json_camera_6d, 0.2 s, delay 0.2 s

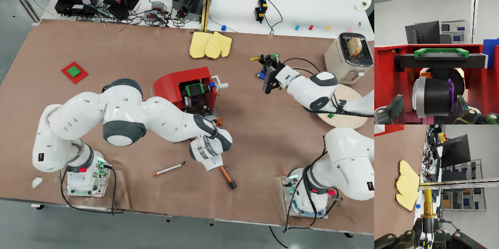R 354 -310 1063, -40 -67 63, -6 -67 -74, 18. L 34 -99 1160, -26 -83 49, 96 -23 12, 79. Camera 1110, 1 -44 -90
{"right": {"position": [0.354, -0.310, 1.063], "rotation": [-0.915, 0.337, -0.224, -0.063, -0.666, -0.743], "gripper": 0.018}, "left": {"position": [0.034, -0.099, 1.160], "rotation": [-0.011, -0.507, -0.862, 0.964, -0.234, 0.125], "gripper": 0.079}}

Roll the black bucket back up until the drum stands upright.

{"right": {"position": [0.354, -0.310, 1.063], "rotation": [-0.915, 0.337, -0.222, -0.065, -0.666, -0.743], "gripper": 0.000}, "left": {"position": [0.036, -0.100, 1.166], "rotation": [-0.014, -0.515, -0.857, 0.971, -0.212, 0.112], "gripper": 0.079}}
